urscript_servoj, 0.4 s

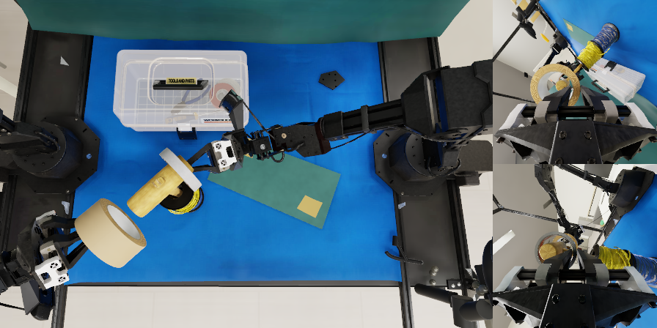R joints 0 21 21 -24 -53 97, -69 111 222, -33 94 12, 15 17 -97, 10. L joints -82 -10 40 65 95 9, -180 255 238, 41 -85 -32, 51 50 -69, 21. Camera -175 10 793, 20 -4 -98, 0 -100 4
servoj([0.0078, 0.3737, 0.3731, -0.4271, -0.9198, 1.6870]) # right
rq_move(215) # right
servoj([-1.4360, -0.1807, 0.6929, 1.1332, 1.6667, 0.1574]) # left
rq_move(170) # left

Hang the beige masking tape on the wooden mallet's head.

servoj([0.0078, 0.3798, 0.3685, -0.4271, -0.9217, 1.6864]) # right
rq_move(151) # right
rq_move(255) # left
